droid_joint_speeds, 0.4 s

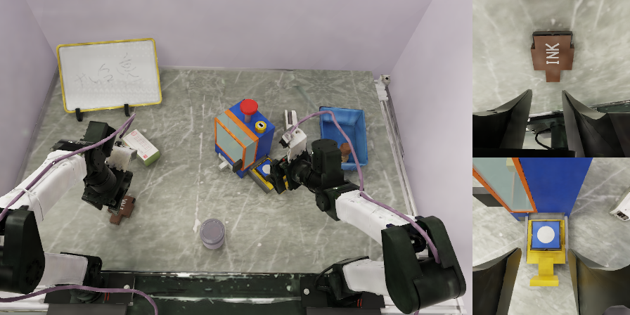R joints 16 73 26 15 -21 -12, 306 -157 87, 66 57 -49, 66 -76 -1, 66. L joints -7 77 47 -54 0 10, 196 284 67, 13 -4 -99, -29 -96 0, 42. Camera -175 -14 938, 52 -3 -86, 1 -100 4

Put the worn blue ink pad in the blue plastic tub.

[0.07, 0.28, 0.02, 0.27, 0.06, 0.04, 0.27, 0.00, 0.00, 0.00, 0.00, 0.00, 0.00, 0.54]
